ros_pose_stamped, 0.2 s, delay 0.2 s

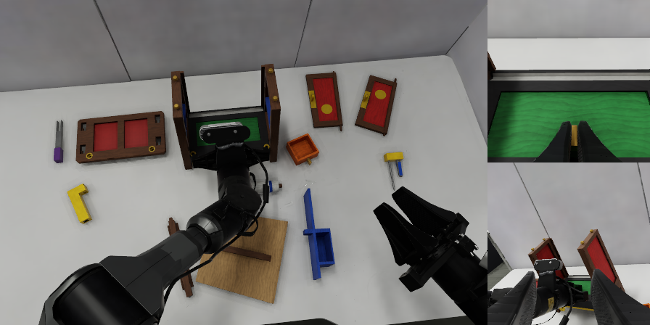R 262 -202 302, 84 55 1, 51 -76 -40, 40. L 483 3 81, 83 1 -55, 1 -100 0, 5. Camera 156 6 760, 37 -4 -93, -9 -100 1
right_pose: {position: {x: 0.2615, y: -0.2021, z: 0.3021}, orientation: {x: -0.700, y: -0.059, z: -0.625, w: 0.340}}
right_gripper: {position: 0.0399}
left_pose: {position: {x: 0.4832, y: 0.0032, z: 0.0807}, orientation: {x: -0.881, y: -0.005, z: -0.472, w: 0.005}}
left_gripper: {position: 0.0045}

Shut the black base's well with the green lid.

right_pose: {position: {x: 0.2615, y: -0.2019, z: 0.3021}, orientation: {x: -0.700, y: -0.058, z: -0.625, w: 0.340}}
right_gripper: {position: 0.0400}
left_pose: {position: {x: 0.4772, y: 0.0036, z: 0.0826}, orientation: {x: -0.882, y: -0.006, z: -0.472, w: 0.005}}
left_gripper: {position: 0.0000}
